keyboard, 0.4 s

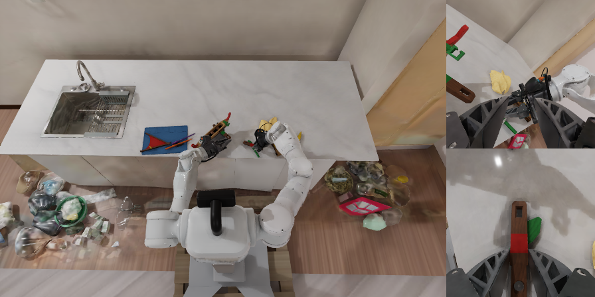R 166 1329 754, -46 87 18, 42 4 91, 19. L 8 1173 695, 81 15 57, 50 -69 -53, 30. Camera 1351, -2 88 48, 100 2 0

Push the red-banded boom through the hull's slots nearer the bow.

R> a3 r18 s1 i1 j1 x19 L> x1
